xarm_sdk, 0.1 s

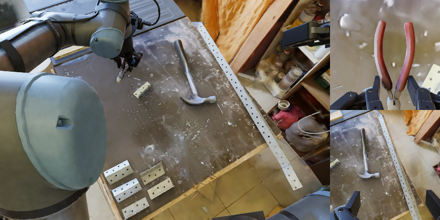R 369 -347 439, 49 -1 -87, -2 -100 -1, 87. L 624 25 68, -1 0 -100, -45 -89 1, 40. Camera 91 -13 779, 43 -11 -90, -13 -99 6
right.set_servo_cartesian([368.9, -346.8, 439.0, -179.6, -29.4, -1.5])
right.set_gripper_position(848)
left.set_servo_cartesian([623.6, 25.0, 68.1, 179.6, 0.2, -27.0])
left.set_gripper_position(390)

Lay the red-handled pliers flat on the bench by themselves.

right.set_gripper_position(850)
left.set_servo_cartesian([630.5, 38.6, 32.2, 179.7, 0.1, -27.1])
left.set_gripper_position(0)
